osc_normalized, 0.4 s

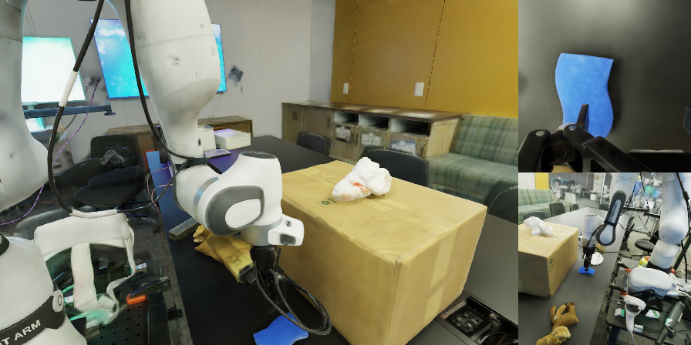R 407 -5 84, -2 -2 -100, -18 98 -2, 89. Camera 242 -427 560, 36 87 -35, 92 -39 -4

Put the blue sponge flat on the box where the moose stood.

[0.017, -0.162, -0.027, 0.006, 0.003, 0.110, -1.00]
